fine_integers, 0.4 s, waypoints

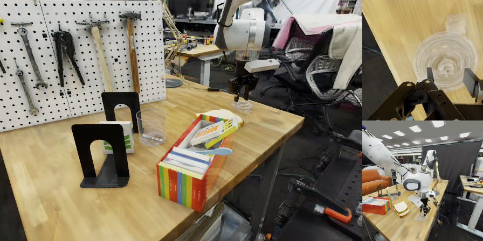R 584 -237 32, -1 0 -100, 34 94 0, 46. Camera 132 528 392, 65 -59 -48, -68 -74 -1
58445,-23652,3213,-5388,-30901,62,4609

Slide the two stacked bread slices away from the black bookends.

61076,-18557,7337,-5407,-30936,9,6614
